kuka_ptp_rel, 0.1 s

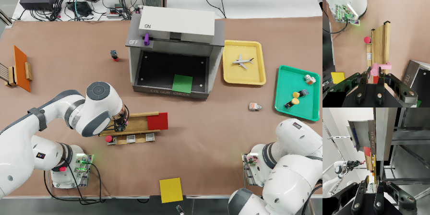R joints 129 70 23 -87 -83 63 -109, -257 -62 6, 85 53 0, 0 -1 -100, 30. L joints -19 -41 -49 -158 -36 124 -134, 150 203 208, -1 -1 -100, 100 9 -1, 26. Camera -88 16 1042, 35 1 -94, 0 -100 -1

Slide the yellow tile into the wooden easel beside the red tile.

R: GRIP(30.2)
L: GRIP(0.4)
